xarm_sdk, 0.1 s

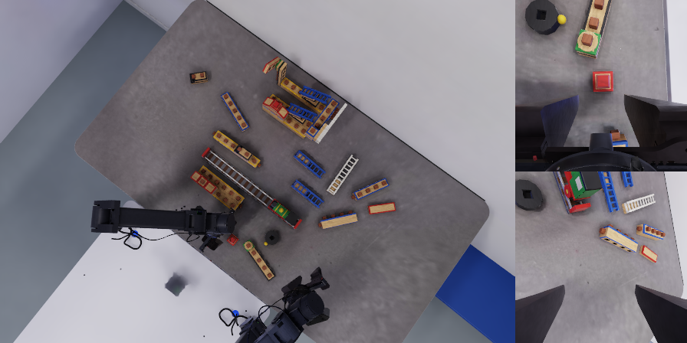R 271 -329 182, 65 7 -76, 74 -31 60, 76. L 200 -40 78, -1 -37 -93, -100 4 -1, 49. Camera 296 -116 1526, 10 9 -99, 61 -79 -1
right.set_servo_cartesian([270.7, -328.8, 182.5, 141.8, -14.4, 78.6])
right.set_gripper_position(736)
left.set_servo_cartesian([199.9, -40.4, 78.2, -179.4, -22.0, -92.5])
left.set_gripper_position(471)

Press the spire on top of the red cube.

right.set_servo_cartesian([270.7, -328.9, 182.7, 141.8, -14.5, 78.6])
left.set_servo_cartesian([199.1, -45.7, 72.4, -179.2, -21.8, -92.2])
left.set_gripper_position(473)
